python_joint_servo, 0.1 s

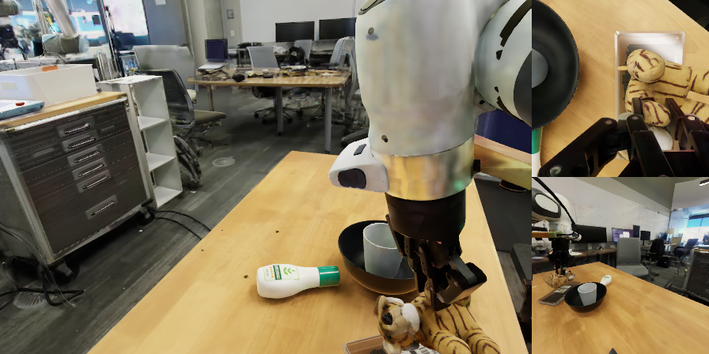R joints 11 1 5 -145 -9 133 -15, 381 89 126, -20 -16 -97, -61 79 0, 22. Camera 425 440 433, 41 -81 -42, -90 -43 -5
arm.servo_j([0.184, 0.025, 0.087, -2.535, -0.154, 2.322, -0.263])
arm.gripper.move(0.022)

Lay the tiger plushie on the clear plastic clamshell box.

arm.servo_j([0.184, 0.027, 0.088, -2.534, -0.154, 2.320, -0.262])
arm.gripper.move(0.000)
